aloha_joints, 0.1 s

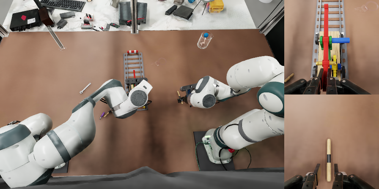R joints 31 -2 -4 -163 -128 172 141, 286 -330 56, 42 10 -90, 21 -98 -1, 30. L joints 33 -37 -102 -124 -15 139 -66, 262 3 197, 45 4 -89, 6 -100 -1, 10. Camera -154 -9 1117, 41 -2 -91, -3 -100 2
[0.582, -0.654, -1.782, -2.173, -0.254, 2.420, -1.147, 0.12, 0.549, -0.040, -0.068, -2.841, -2.230, 2.995, 2.468, 0.34]

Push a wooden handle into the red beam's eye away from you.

[0.582, -0.654, -1.782, -2.173, -0.254, 2.420, -1.147, 0.00, 0.550, -0.043, -0.068, -2.844, -2.222, 2.999, 2.465, 0.34]
